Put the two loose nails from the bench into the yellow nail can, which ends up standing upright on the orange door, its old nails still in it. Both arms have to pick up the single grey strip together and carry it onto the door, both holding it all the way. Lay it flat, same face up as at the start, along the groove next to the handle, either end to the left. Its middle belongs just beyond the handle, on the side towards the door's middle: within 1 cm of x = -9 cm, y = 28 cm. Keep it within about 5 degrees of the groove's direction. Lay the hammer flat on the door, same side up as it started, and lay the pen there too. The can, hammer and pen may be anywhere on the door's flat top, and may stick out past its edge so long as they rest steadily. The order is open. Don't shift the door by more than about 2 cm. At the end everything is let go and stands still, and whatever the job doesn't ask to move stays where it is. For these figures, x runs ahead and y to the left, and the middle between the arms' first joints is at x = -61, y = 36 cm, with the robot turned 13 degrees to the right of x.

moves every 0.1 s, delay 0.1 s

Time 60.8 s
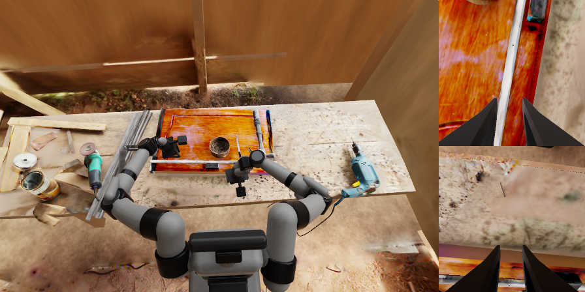C559 R514790370495600503402496481023e583717321 L443776403543590508516501401026e409701314

R503510488498491498500
R503509489499492498500
R501508489499492499500
R500507490498493499500
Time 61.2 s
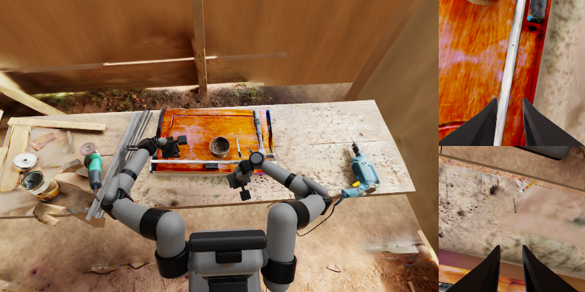C559 R517793366499600502405500469023e583717321 L443776403543590508516501401026e409701314

R500505492499495499500
R500504494499496499500
R501504494499496499500
R500504493499496500500
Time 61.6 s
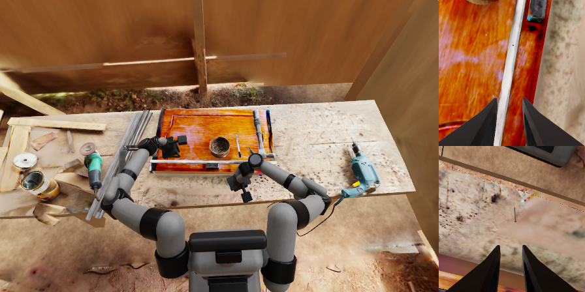C559 R517795364500600501407500463023e583718320 L443776403543590508516501401026e409701314

R500504494499496500500
R500504493499496499500
R500503495
R499502497
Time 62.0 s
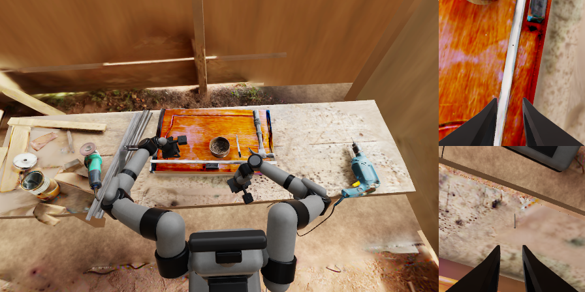C559 R518796362501600500409501459023e582719320 L443776403543590508516501401026e409701314

R499501498
R499500498
R499500498
R500501498
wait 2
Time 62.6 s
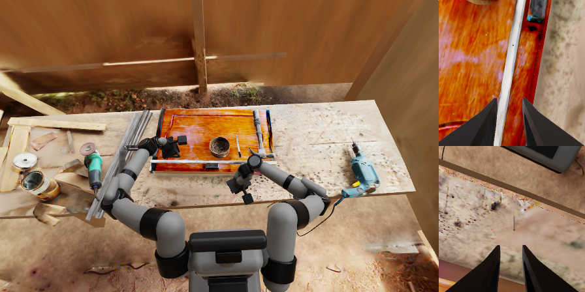C559 R518796361501600500409501458023e582719320 L443776403543590508516501401026e409701314

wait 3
R500507498
R500514497
R499522494
R499526494
R500521496
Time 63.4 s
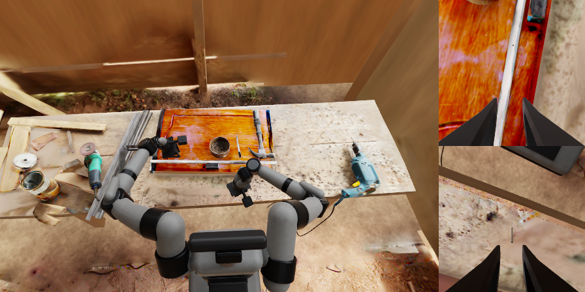C559 R518803359502600500410501457023e581722319 L443776403543590508516501401026e409701314

R500513498
R499507501
R499505503
R500504502
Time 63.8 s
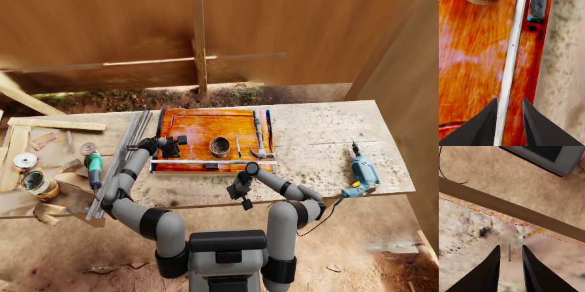C559 R517808358501600500410501457023e580726318 L443776403543590508516501401026e409701314

R500503501
R501503501500501501495
R501502501500501500495
R501503501500501500495
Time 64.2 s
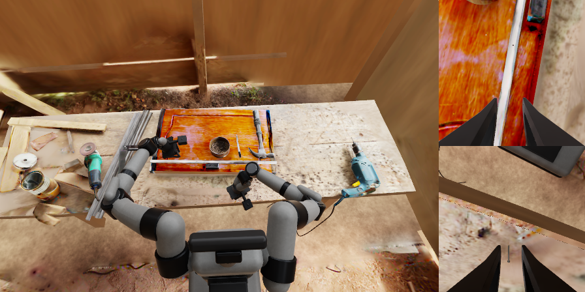C559 R517808358501600499410500456020e580727318 L443776403543590508516501401026e409701314

R501502501500501500495
R501502501500501500495
R501502500500501500495
R501501500500501500495
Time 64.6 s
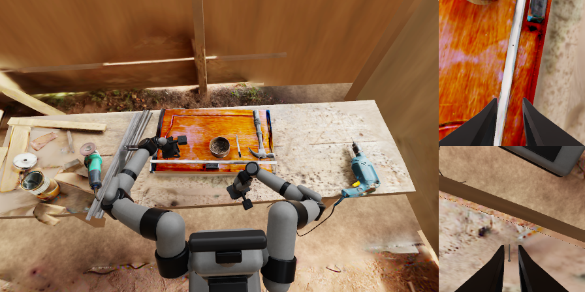C559 R517808359501600500410500456014e580727318 L443776403543590508516501401026e409701314

R502501500500501500495
R501499501500501500495
R500499500500501500495
hold
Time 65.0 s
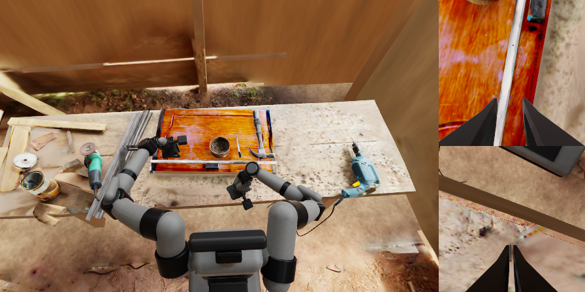C559 R517808359501600500410501456002e580727318 L443776403543590508516501401026e409701314

hold
hold
hold
R501493500
R501487500
